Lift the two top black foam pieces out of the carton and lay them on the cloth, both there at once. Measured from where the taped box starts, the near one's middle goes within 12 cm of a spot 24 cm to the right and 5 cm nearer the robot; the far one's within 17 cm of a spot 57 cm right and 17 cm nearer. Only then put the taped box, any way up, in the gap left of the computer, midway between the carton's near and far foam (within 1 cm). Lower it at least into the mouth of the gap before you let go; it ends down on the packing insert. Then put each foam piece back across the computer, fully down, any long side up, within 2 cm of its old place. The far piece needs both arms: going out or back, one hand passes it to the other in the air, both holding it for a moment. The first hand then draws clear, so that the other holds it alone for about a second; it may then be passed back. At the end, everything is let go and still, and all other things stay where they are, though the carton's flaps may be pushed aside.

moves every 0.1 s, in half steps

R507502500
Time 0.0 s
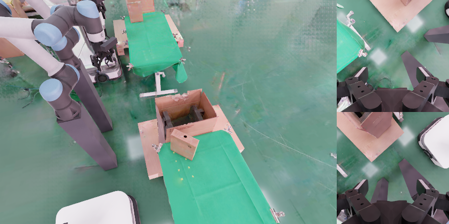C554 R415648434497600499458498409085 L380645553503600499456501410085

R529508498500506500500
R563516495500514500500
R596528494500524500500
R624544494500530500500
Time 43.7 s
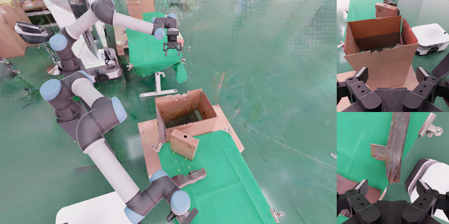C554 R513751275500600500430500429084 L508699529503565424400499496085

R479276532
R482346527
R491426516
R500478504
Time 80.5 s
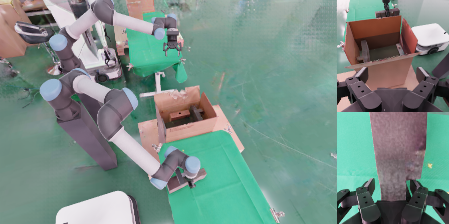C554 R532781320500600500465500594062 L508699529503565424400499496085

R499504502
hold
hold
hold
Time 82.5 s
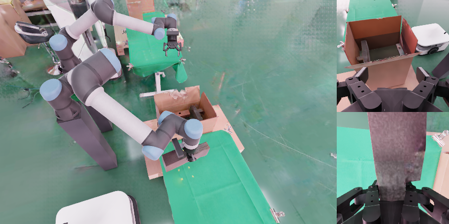C554 R526721336500600500465500594034 L508699529503565424400499496085

hold
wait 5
R500496512500494500490
R503496543500482500490
R503494590500466500490
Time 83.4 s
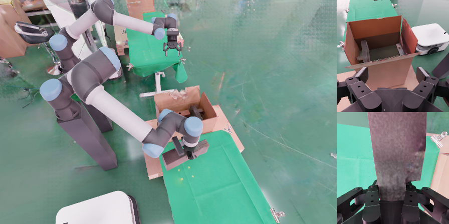C554 R527721341500600500459500591034 L508699529503565424400499496085

R502494635500448500490
R494492673500432500490
R481492700500420500490
R466490716500414500490
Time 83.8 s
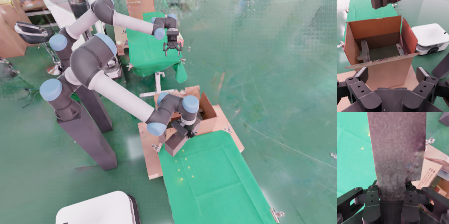C554 R525720368499600500429499571034 L508699529503565424400499496085

R449490722501410498490
R434492719501408498490
R422494709501410498490
R415496689498416499490
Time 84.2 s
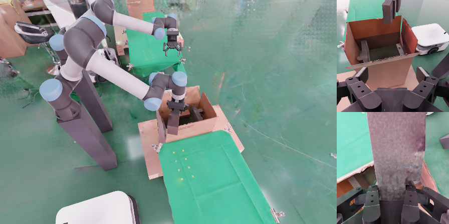C554 R512718412500600500401500514034 L508699529503565424400499496085

R414496663498424499490
R420498632500436500490
R436500597500450500490
R458500559500470500490
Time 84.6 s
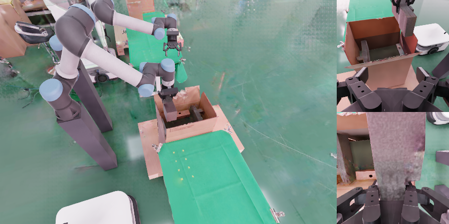C554 R499718434500600500402499478034 L508699529503565424400499496085

R481500524500486500490
R497498505
hold
hold
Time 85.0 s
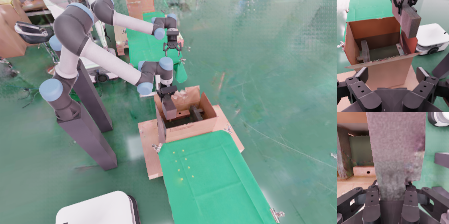C554 R497718437499600500404499472034 L508699529503565424400499496085

hold
R505516499
R519560495
R537624489
R547684483
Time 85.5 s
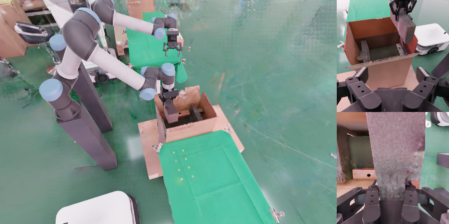C554 R500727437500600500404500472034 L508699529503565424400499496085

R539728481
R523750481
R502750480
R487730483
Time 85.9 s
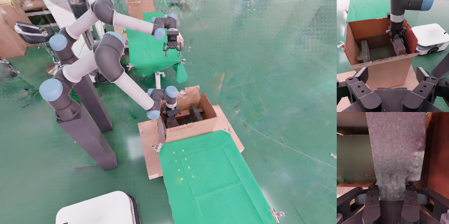C554 R505775433500600500404500472034 L508699529503565424400499496085

R476686486
R479624492
R487558495
R497518498
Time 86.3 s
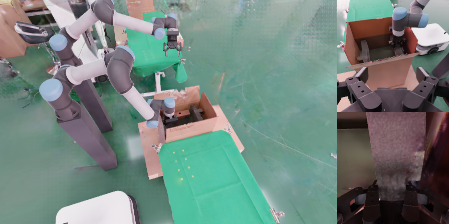C554 R502795432500600500404500472034 L508699529503565424400499496085

R498504496
R499504497
R498504499
R498504499
R498504499
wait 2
R498502499500500500529
R498500499500500500529
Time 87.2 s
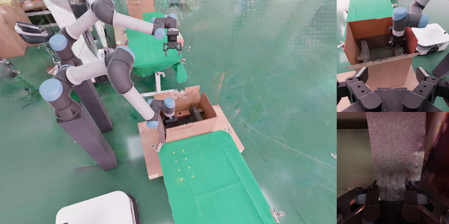C554 R502795432500600500404500472037 L508699529503565424400499496085

R498500499500500500529
R500500500500500500521
R500500500500500500509
hold
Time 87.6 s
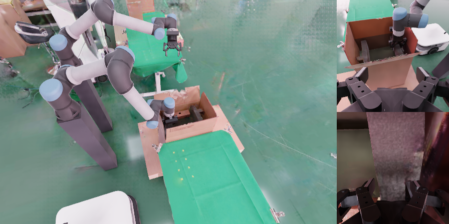C554 R502795432500600500404500472062 L508699529503565424400499496085

hold
R504472500
R517400503
R525306505
R517236510
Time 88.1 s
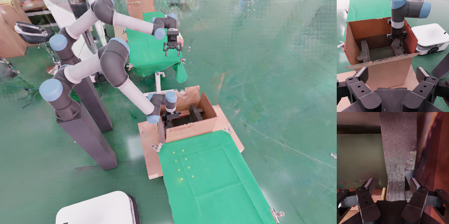C554 R504774432499600500404499472062 L508699529503565424400499496085

R495218513
R478250515
R475330511
R487420506
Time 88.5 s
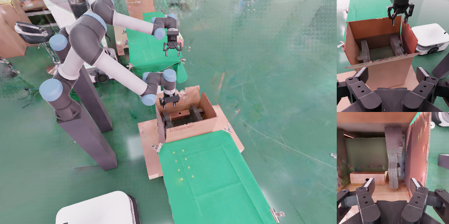C554 R501736434499600500404499472062 L508699529503565424400499496085

R497478505
R500496504
R501496503
R501496503
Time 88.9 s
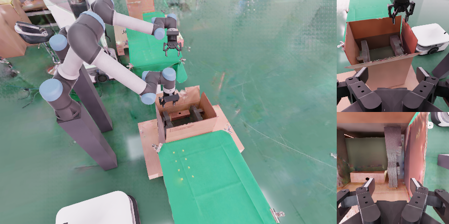C554 R501734434499600500404499472062 L508699529503565424400499496085

R501496503
R501496503
hold
hold
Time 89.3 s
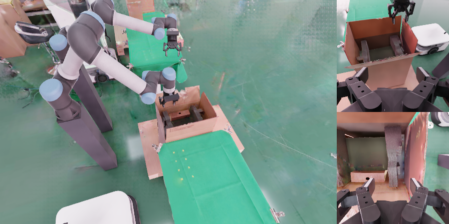C554 R501733434499600500404499472062 L508699529503565424400499496085

hold
hold
hold
hold
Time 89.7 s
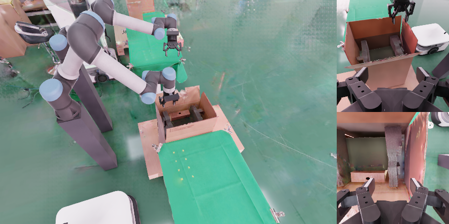C554 R501733434500600500404500472062 L508699529503565424400499496085

done
